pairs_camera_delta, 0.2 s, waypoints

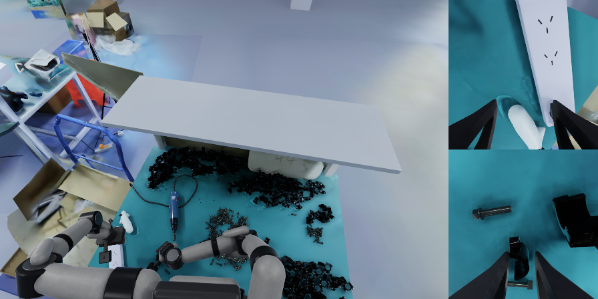R -250 522 1046, -2 66 75, -73 -52 44, 25. L -487 422 1004, -1 65 76, -99 10 -10, 54. Camera 1155, 1 -65 -76

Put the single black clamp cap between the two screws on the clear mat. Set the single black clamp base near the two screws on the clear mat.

R: position x=+1 y=-3 z=+2 rotation rx=+0.6 ry=+0.3 rz=-0.2 grip=-1 | L: position x=+0 y=+0 z=+0 rotation rx=+0.4 ry=-0.5 rz=+0.1 grip=+1
